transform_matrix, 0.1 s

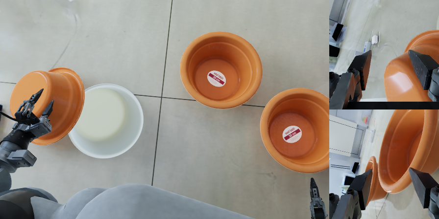R 271 -405 176, 93 27 -24, -11 -41 -91, 51. L 265 458 266, 91 3 -41, -34 -50 -80, 50. Camera 114 31 1196, 23 7 -97, 30 -95 0
right matrix: 0.341 -0.110 0.934 0.271 -0.872 -0.407 0.270 -0.405 0.350 -0.907 -0.235 0.176; gripper: 0.051
left matrix: 0.229 -0.340 0.912 0.265 -0.866 -0.499 0.031 0.458 0.445 -0.797 -0.409 0.266; gripper: 0.050

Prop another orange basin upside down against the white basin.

right matrix: 0.326 -0.122 0.938 0.268 -0.908 -0.317 0.275 -0.411 0.263 -0.941 -0.214 0.164; gripper: 0.050
left matrix: 0.228 -0.349 0.909 0.291 -0.869 -0.494 0.028 0.460 0.439 -0.796 -0.416 0.287; gripper: 0.051
